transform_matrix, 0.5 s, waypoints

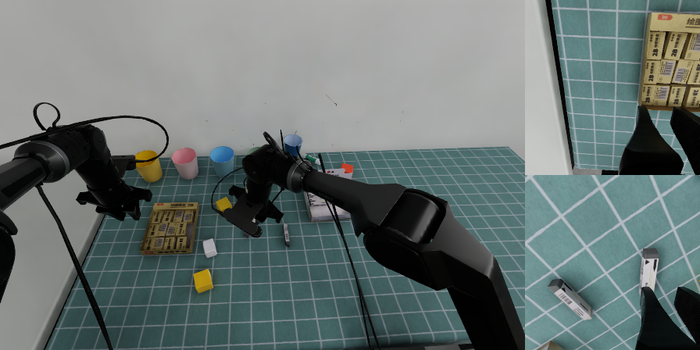R 356 61 59, 6 11 -99, 53 84 12, 26. L 336 352 122, 1 1 -100, 4 -100 -1, 28. Camera 25 49 603, 66 -3 -75, -3 -100 1
right matrix: -0.843 0.534 0.058 0.356 0.537 0.837 0.107 0.061 0.008 0.122 -0.993 0.059; gripper: 0.026
left matrix: 0.999 0.035 0.005 0.336 0.035 -0.999 0.009 0.352 0.005 -0.009 -1.000 0.122; gripper: 0.028

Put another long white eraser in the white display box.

right matrix: -0.843 0.534 0.058 0.356 0.537 0.837 0.107 0.063 0.008 0.121 -0.993 0.018; gripper: 0.031
left matrix: 0.999 0.035 0.005 0.336 0.035 -0.999 0.010 0.351 0.005 -0.009 -1.000 0.122; gripper: 0.027
